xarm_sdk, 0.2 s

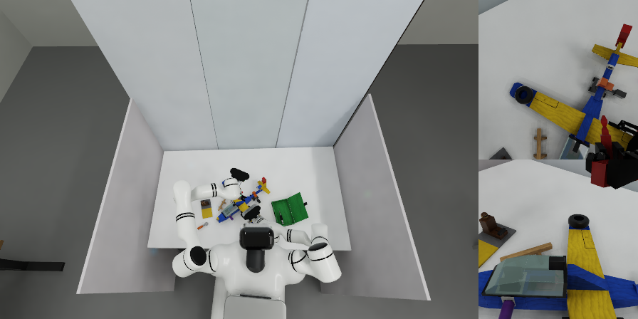R 323 27 62, 54 38 -75, 59 -80 3, 50. L 356 66 206, 17 -8 -98, -44 -90 -1, 12. Camera -90 41 1522, 46 2 -89, 0 -100 -2
right.set_servo_cartesian([323.4, 27.1, 61.9, 177.9, -41.3, 37.8])
right.set_gripper_position(681)
left.set_servo_cartesian([356.4, 65.7, 205.7, -179.5, -10.8, -26.4])
left.set_gripper_position(170)

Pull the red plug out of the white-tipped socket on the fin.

right.set_servo_cartesian([323.3, 27.1, 61.8, 178.0, -41.3, 37.7])
right.set_gripper_position(100)
left.set_servo_cartesian([347.8, 76.2, 194.2, -179.8, -10.3, -23.8])
left.set_gripper_position(0)
